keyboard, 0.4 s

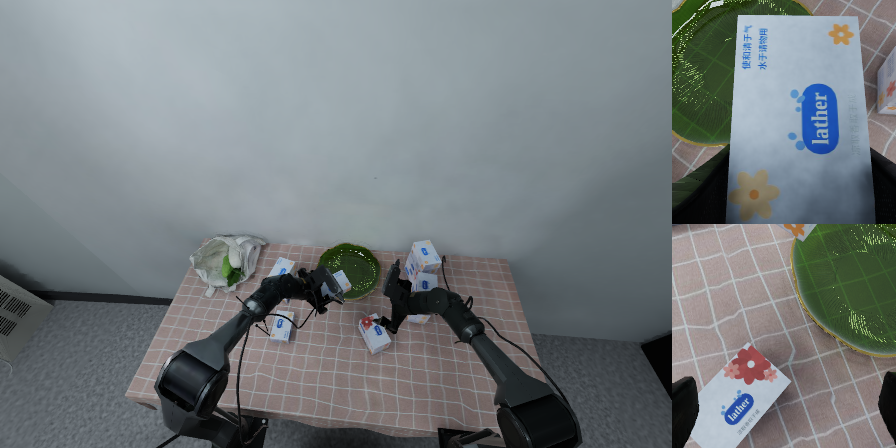R 145 782 353, -48 81 32, 41 -12 90, 99. L -30 786 400, 47 80 37, 49 11 -87, 60. Camera 962, 0 76 65, 100 -1 0

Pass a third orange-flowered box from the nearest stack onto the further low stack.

R> a2 f19 s29 k3 e15 L> a45 r3 w3 k3 q15 l2 x41
